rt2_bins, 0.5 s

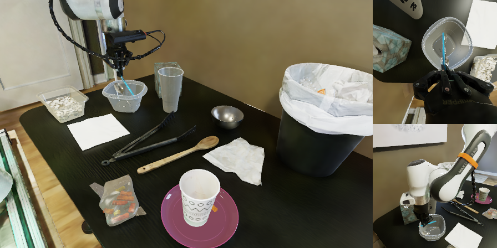R 514 371 130, 2 -1 -100, -100 -5 -2, 6. Camera 119 -489 498, 56 61 -56, 76 -65 5

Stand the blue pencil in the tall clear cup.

0 128 128 169 129 129 129 254
